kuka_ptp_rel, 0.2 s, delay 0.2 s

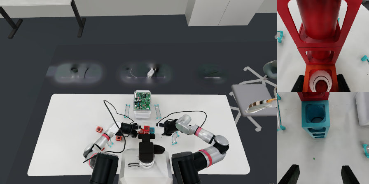R joints -44 -72 42 -113 97 -55 48, 309 -169 133, 5 47 -88, 99 -10 0, 66. L joints -37 34 -30 -80 -83 -58 -3, 312 27 77, -3 -85 -53, -100 3 0, 45. Camera -89 17 1425, 51 2 -86, 0 -100 -2

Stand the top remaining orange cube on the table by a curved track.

R: GRIP(66.4)
L: PTP_REL {A1 0.47, A2 0.89, A3 0.58, A4 -0.45, A5 0.64, A6 -0.59, A7 0.34}
L: GRIP(32.2)
